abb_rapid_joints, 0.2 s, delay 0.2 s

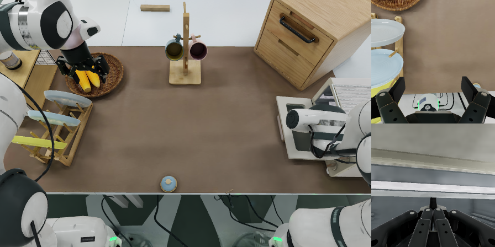R joints -17 3 4 -148 -95 122 -33, 437 -657 64, 14 -89 -43, 98 17 -3, 0. L joints 1 -11 -6 -108 -2 92 -1, 477 352 303, -8 -4 -100, -2 -100 4, 88. Camera -42 42 949, 48 -1 -88, -1 -100 1
T_ROB_R: MoveAbsJ [-17.3,3.1,4.4,-147.8,-94.7,122.3,-33.3], vmax, fine, tool0;
T_ROB_R: g_MoveTo 0.3;
T_ROB_L: MoveAbsJ [0.8,-10.7,-5.8,-107.9,-2.5,92.3,-1.3], vmax, fine, tool0;
T_ROB_L: g_MoveTo 87.6;

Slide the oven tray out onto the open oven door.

T_ROB_R: MoveAbsJ [-15.8,1.7,5.8,-149.0,-94.1,119.8,-31.1], vmax, fine, tool0;
T_ROB_R: g_MoveTo 0.5;
